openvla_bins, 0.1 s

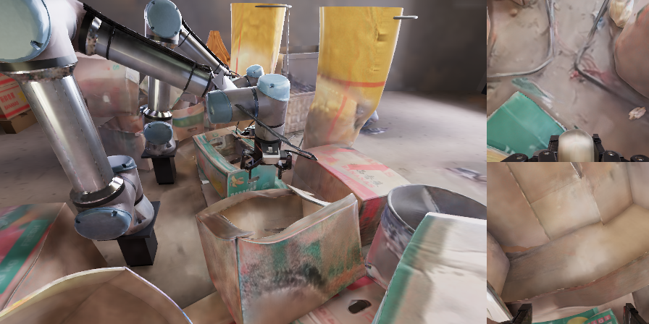R 67 48 759, -1 73 69, -100 -1 -1, 88. L 118 -202 1292, 21 68 70, 80 29 -53, 34. Camera 803, 0 -85 -53

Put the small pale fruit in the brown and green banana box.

128 128 128 128 128 128 255 107 135 115 121 121 128 69
